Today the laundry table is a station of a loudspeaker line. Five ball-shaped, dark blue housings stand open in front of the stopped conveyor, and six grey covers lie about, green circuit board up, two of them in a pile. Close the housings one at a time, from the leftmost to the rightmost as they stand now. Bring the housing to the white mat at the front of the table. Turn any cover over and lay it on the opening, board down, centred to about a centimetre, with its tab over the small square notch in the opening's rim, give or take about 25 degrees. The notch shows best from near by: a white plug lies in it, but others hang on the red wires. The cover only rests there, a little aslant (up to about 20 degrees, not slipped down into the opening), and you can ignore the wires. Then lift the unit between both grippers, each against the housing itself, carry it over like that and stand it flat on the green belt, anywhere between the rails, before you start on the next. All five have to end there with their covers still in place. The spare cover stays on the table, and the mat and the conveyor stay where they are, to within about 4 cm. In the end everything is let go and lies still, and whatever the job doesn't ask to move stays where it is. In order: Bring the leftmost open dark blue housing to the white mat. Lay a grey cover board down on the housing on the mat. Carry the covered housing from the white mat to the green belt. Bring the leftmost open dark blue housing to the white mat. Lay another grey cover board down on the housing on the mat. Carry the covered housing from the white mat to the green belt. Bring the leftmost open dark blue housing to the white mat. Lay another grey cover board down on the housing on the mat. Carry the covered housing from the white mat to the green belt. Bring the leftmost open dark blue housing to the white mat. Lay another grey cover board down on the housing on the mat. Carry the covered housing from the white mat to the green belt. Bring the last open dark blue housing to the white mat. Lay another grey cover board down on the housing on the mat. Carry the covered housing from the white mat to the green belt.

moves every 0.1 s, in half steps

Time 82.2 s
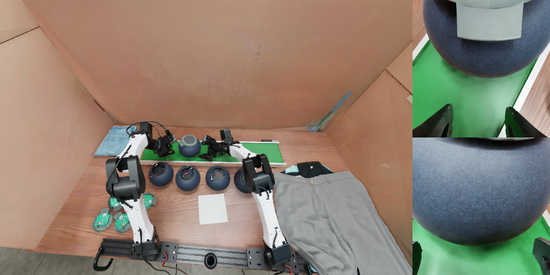C549 R487696393411543517516494599094 L448685385555577531546503411043

R498500504 L496488504
L496496502
hold
hold
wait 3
R496500500 L500494500500496500500
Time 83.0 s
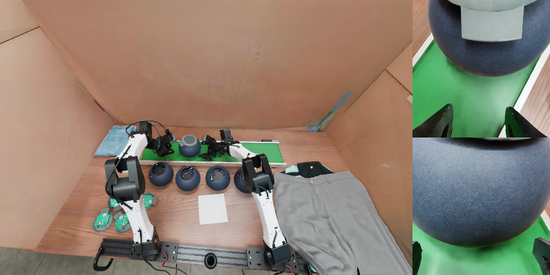C549 R486696393411543517516494599094 L447684385554578533546505412043

R494500500 L498490496500494502500
R484498497 L491484487497482506500
R475496494 L488482477491474509500
R463498489500496502500 L483484469487462513500
R457500488500496504500 L481490465483456515500
